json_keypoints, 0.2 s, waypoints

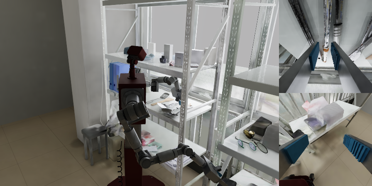R 516 -390 -106, 74 -3 -67, -3 -100 2, 74. L 440 418 48, 30 20 -93, -60 80 -2, 25. Base. Head 50 46. Camera -20 -1387 825, 3 94 -34, 100 -4 0
{"right": {"points": [427.9, -386.4, -25.4, 517.6, -343.1, -107.1, 515.2, -437.1, -105.5]}, "left": {"points": [403.8, 393.4, 160.2, 426.3, 435.9, 48.0, 453.0, 400.0, 48.7]}, "base": [0.0, 0.0, 0.000], "head": [0.868, 0.798]}

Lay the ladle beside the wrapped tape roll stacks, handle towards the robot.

{"right": {"points": [428.0, -386.4, -25.1, 517.7, -343.1, -106.9, 515.3, -437.1, -105.2]}, "left": {"points": [406.4, 396.5, 149.6, 427.5, 439.0, 37.3, 453.7, 404.7, 37.5]}, "base": [0.0, 0.0, 0.001]}
